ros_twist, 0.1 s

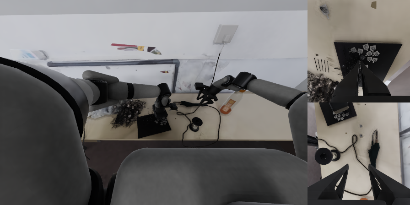R 499 -230 116, 4 42 -90, 100 -8 1, 52. L 435 25 21, 1 0 -100, -96 -29 -1, 4. Base. Camera 63 61 559, 69 0 -72, 0 -100 0

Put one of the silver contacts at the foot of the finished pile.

right_twist: {linear: {x: 0.000, y: 0.000, z: 0.000}, angular: {x: 0.00, y: 0.00, z: 0.00}}
right_gripper: {position: 0.052}
left_twist: {linear: {x: -0.014, y: 0.007, z: 0.001}, angular: {x: 0.02, y: 0.04, z: 0.02}}
left_gripper: {position: 0.000}
cmd_vel: {linear: {x: 0.000, y: 0.000}, angular: {z: 0.00}}
